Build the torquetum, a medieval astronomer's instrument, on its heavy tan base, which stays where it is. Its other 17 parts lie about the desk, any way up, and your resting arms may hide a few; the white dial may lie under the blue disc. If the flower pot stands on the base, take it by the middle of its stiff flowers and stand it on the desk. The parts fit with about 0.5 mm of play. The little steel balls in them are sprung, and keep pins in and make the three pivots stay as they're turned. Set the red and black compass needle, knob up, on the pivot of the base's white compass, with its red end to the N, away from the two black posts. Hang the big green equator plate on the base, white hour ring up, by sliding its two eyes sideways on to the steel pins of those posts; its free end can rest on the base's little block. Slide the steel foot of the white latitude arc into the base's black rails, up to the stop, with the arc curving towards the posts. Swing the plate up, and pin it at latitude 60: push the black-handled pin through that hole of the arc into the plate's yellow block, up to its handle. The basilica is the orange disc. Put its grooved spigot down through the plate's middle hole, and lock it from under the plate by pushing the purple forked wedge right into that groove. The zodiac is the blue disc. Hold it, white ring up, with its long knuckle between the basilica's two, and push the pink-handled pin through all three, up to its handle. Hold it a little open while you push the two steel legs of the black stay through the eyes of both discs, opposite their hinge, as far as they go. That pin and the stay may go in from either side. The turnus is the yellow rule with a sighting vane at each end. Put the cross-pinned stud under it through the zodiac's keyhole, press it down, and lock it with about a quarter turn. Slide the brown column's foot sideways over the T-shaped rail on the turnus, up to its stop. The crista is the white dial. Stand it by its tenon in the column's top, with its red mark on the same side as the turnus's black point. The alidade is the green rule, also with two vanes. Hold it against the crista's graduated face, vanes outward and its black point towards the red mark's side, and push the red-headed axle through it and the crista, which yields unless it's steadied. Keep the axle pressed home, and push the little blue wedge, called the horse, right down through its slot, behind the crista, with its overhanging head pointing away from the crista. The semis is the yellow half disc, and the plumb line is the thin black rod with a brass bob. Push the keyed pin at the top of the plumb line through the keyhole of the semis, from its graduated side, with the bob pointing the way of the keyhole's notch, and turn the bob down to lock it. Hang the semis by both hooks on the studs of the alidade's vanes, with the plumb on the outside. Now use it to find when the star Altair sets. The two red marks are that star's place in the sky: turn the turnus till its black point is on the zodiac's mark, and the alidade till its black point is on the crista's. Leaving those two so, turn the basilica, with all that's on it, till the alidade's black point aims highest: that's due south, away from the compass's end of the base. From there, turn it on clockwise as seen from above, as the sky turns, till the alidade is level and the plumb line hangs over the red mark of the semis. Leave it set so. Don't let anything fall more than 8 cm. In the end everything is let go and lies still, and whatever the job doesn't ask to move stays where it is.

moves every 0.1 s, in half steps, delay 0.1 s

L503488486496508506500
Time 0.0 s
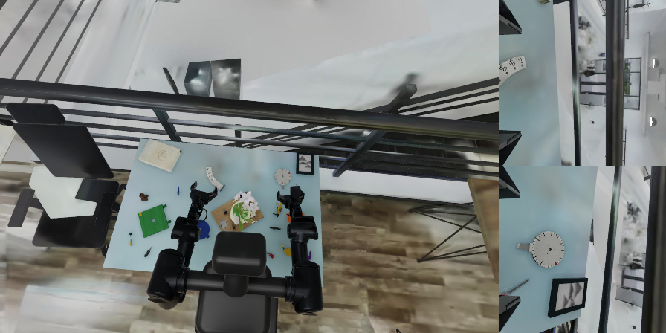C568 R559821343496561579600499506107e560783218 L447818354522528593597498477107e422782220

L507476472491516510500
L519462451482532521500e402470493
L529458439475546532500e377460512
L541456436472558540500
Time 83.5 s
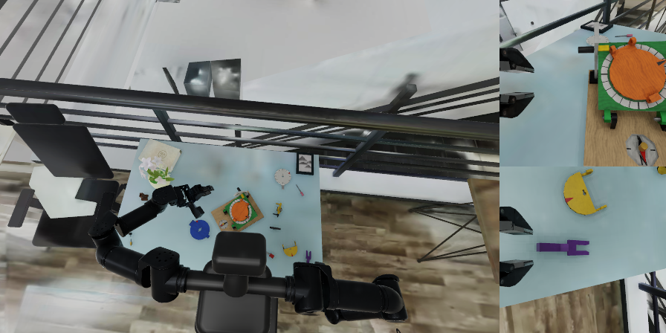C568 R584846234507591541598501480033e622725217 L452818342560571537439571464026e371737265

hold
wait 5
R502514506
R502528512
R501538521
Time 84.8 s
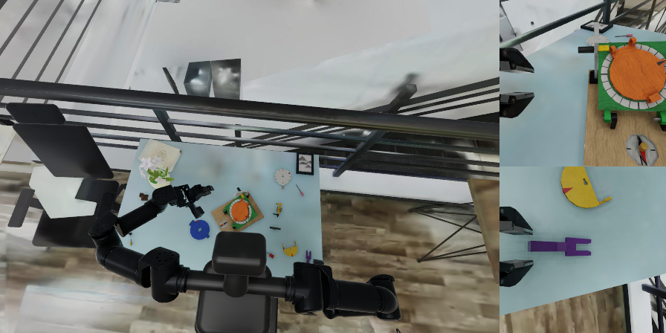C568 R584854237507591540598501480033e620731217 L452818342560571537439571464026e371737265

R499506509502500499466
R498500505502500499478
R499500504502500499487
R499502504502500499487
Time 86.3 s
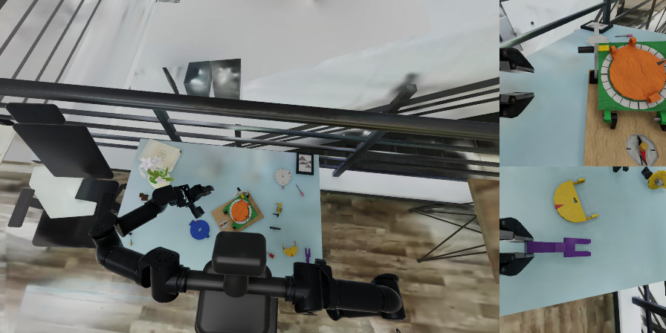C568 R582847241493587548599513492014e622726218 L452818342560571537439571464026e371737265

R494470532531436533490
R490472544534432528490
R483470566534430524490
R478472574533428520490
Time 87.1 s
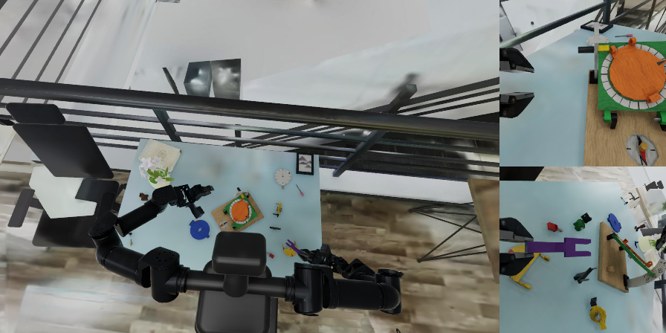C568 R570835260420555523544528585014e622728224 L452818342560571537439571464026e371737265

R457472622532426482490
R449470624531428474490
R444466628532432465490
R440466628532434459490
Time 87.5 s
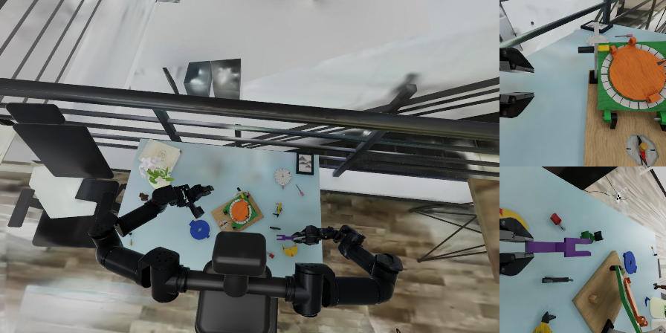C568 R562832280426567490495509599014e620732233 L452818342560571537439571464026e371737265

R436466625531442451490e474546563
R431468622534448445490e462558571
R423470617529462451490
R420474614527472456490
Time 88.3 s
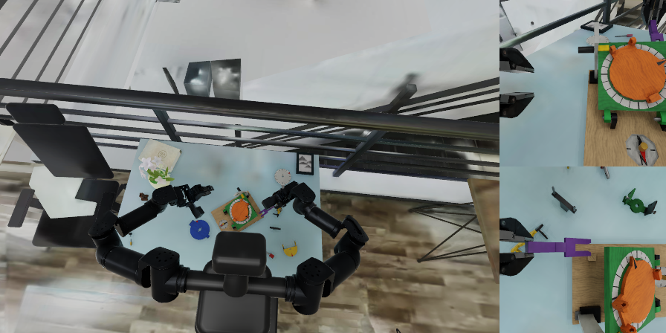C568 R538825324480597488449501586014e600750264 L452818342560571537439571464026e371737265

R425500552
R436504523
R455508499
R466508489
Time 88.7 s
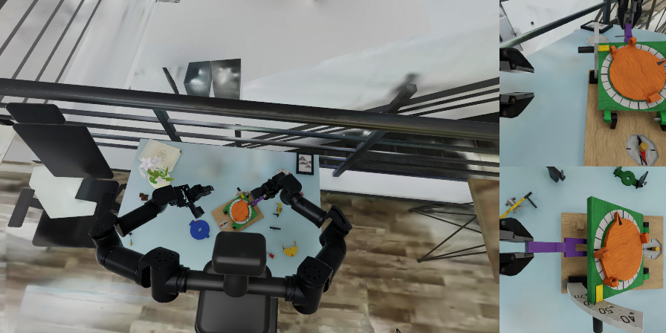C568 R525825333480597488449500586014e589753273 L452818342560571537439571464026e371737265

R473508484
R472510480
R472510482
R474510482
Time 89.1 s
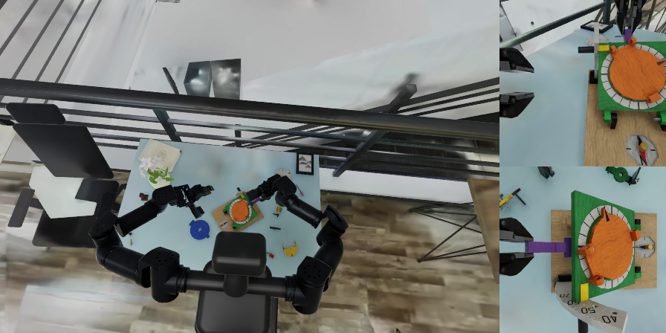C568 R519826331480597488449500586014e586755274 L452818342560571537439571464026e371737265

R483506489
R491504493
hold
hold
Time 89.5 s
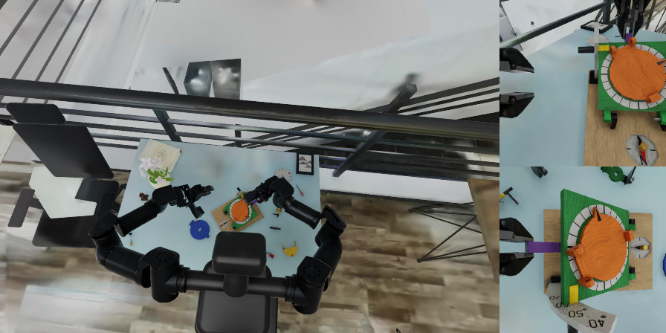C568 R517827329480597488449500586014e585756274 L452818342560571537439571464026e371737265

R494502496
R489504493
R487504494
R489504493
R489506493
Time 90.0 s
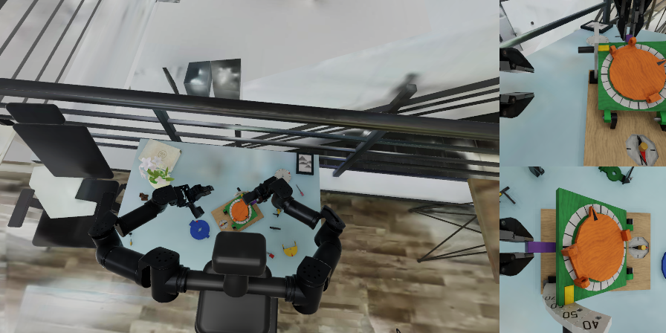C568 R515827328480597488449500586014e585757274 L452818342560571537439571464026e371737265

R489506493
R489506493
R492506494
R491506493
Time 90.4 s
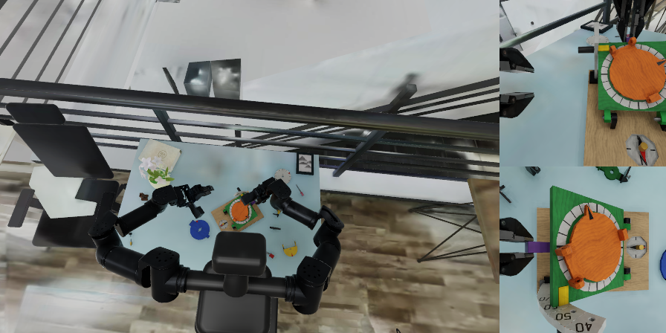C568 R514828327480597488449500586014e584757274 L452818342560571537439571464026e371737265

R491506493
R494506496
R494504496
R497504497
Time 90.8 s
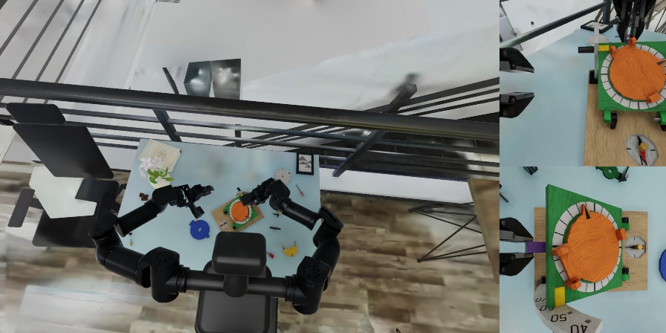C568 R513829327480597488449500586014e583758274 L452818342560571537439571464026e371737265

R497504497
R497504497
R497504497
R497504497
R499502496
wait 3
R494504496
R491506493
R488508491
R487508492
R484508491
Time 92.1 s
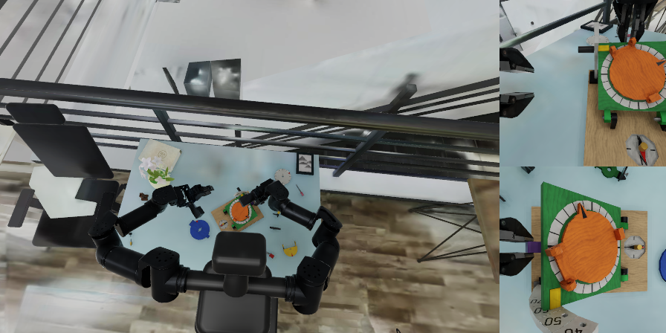C568 R512830326481597489449500586014e582759274 L452818342560571537439571464026e371737265

R481508488
R483506489
R483506489
R487504492
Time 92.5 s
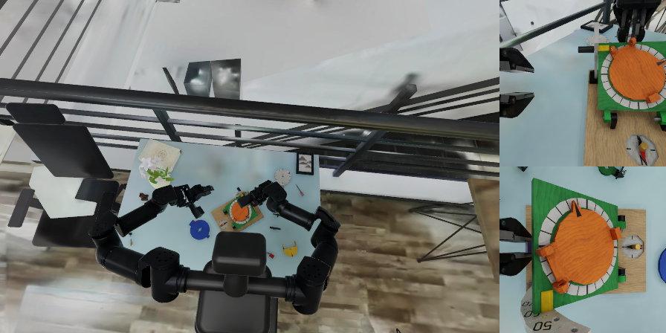C568 R510831325481598489449500586014e581759274 L452818342560571537439571464026e371737265

R492502494
R494500496
R494500496
R494500496
R494500496
R494500496
R494500496
R495500498
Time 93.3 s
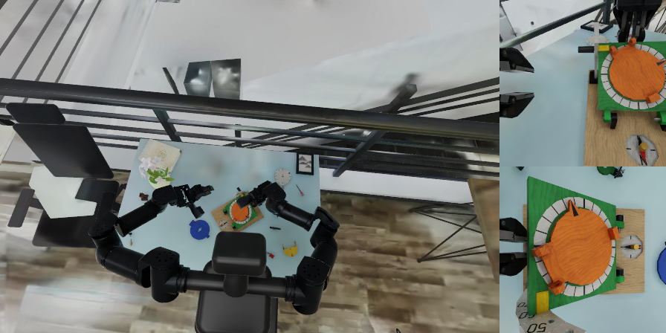C568 R509832324481597489449500586014e581760273 L452818342560571537439571464026e371737265

hold
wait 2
R499498498502500499517
R499498498502500499517
R500500500500500500514
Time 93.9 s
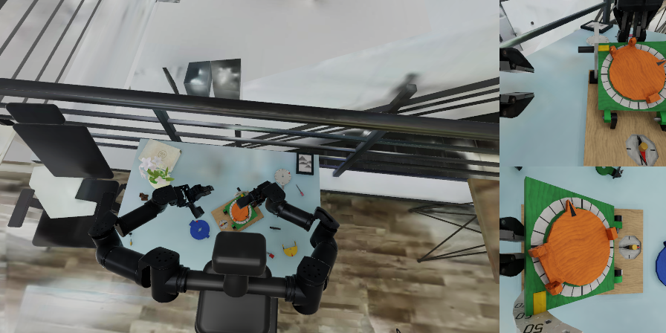C568 R508832324481597489449500586020e581760273 L452818342560571537439571464026e371737265

R504500505
R503498508
R503496508
R503496508
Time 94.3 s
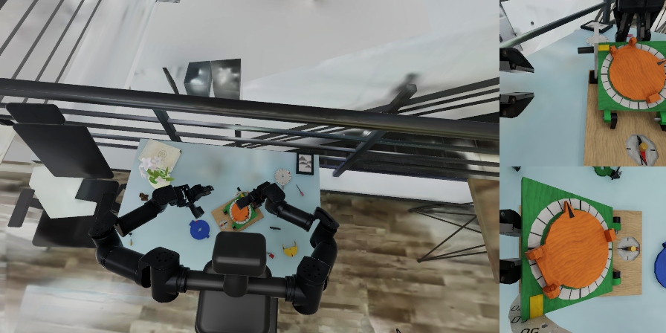C568 R508832323480597488449500586029e580760273 L452818342560571537439571464026e371736265

R503496508 L475500502
R503496508 L453498504
R503496508 L406498510
R502496506 L379494513
R504498505 L372496516
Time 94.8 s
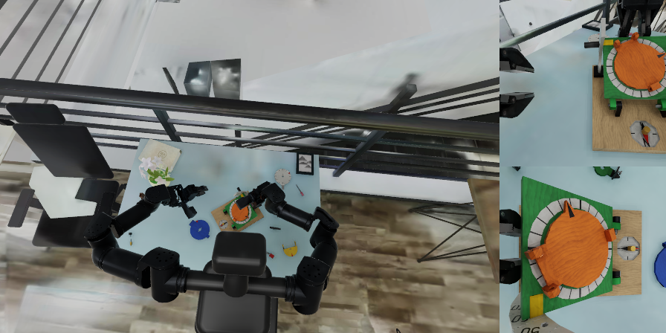C568 R508832323480597488449500586029e580760273 L441818342562570536439571465026e369733263

R503498503 L386496515
R503498503 L421498511
R503498503 L442498510
R503498503 L477496506
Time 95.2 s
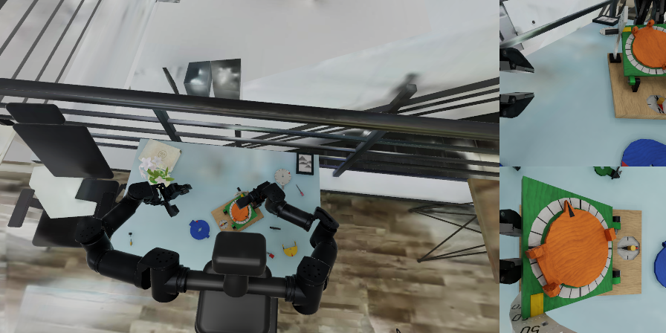C568 R508832323480597488449500586029e580760273 L421818343561571536439571464026e367729261

R503498503 L489498506
R503500503 L501498502
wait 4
R505486502
R508472504
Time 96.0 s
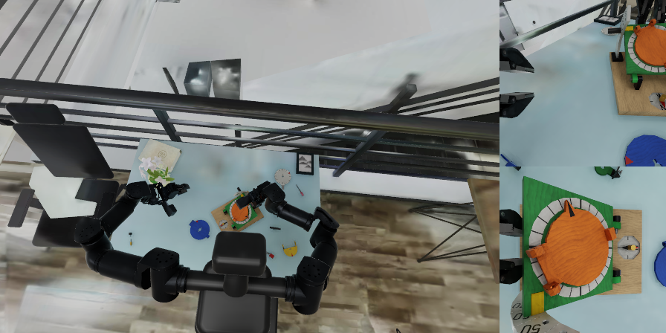C568 R508832324480597488449500586029e580760273 L419817344560571537439571464026e367729261

R508462506
R508460506
R524460502501500502500
R540458498501500504500
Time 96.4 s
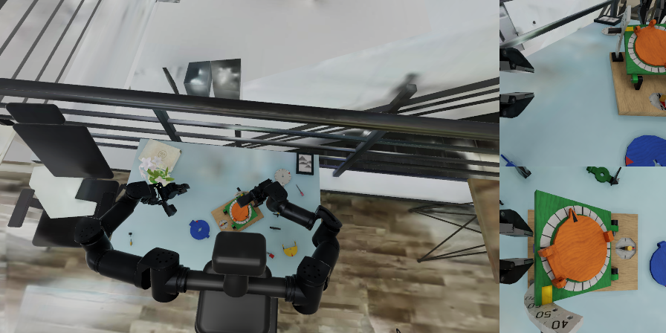C568 R510824324480597488449500586029e584757273 L419817344560571537439571464026e367729261

R581458484501502508500
R606456470501502515500
R616464446501510527500
R606468424502514540500
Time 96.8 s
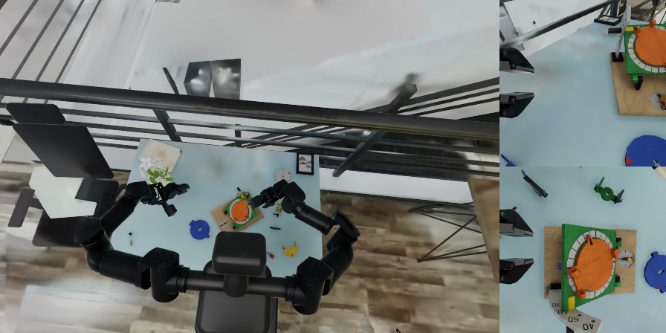C568 R524815320470595490450493586029e599751264 L419817344560571537439571464026e367729261

R555490393497526552506
R505506377494538561506
R450522373489542557508
R427534384483546548505
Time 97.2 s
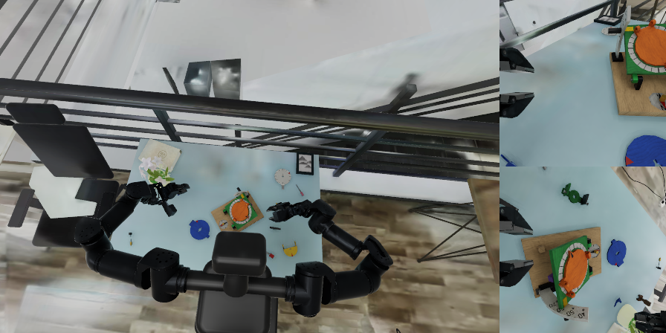C568 R529810303433574502476475594034e616741240 L419817344560571537439571464026e367729261

R395538404483548542505
R388546413482548534500
R379550429482546528500e447592442
R375556436483542523500e427606439
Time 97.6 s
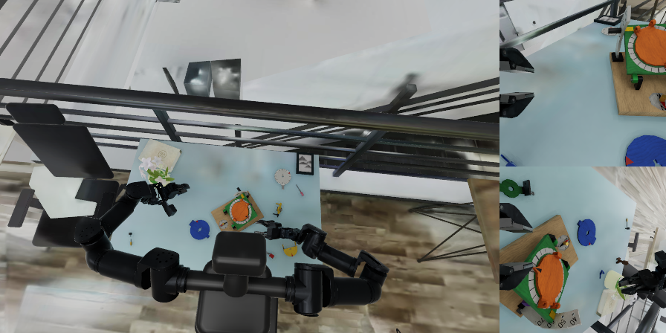C568 R510817289420555524516481597039e613747229 L419817344560571537439571464026e367729261

R372560452483540519500
R374566456484536514500
R373564467487530511500
R374566469488526508500
